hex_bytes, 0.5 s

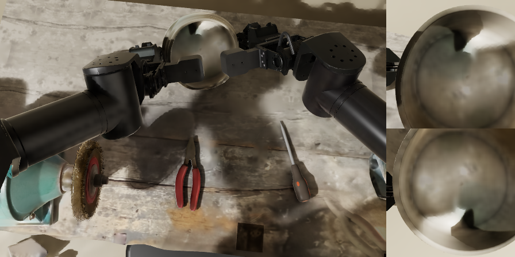R 117 804 469, -39 70 59, -14 -68 71, 0. L -88 803 430, 12 70 71, 15 69 -71, 0. Camera 883, 0 96 29, 100 0 0

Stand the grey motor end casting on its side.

84486377C636843740FFF7ED7CF73A9D17BF84FFFF
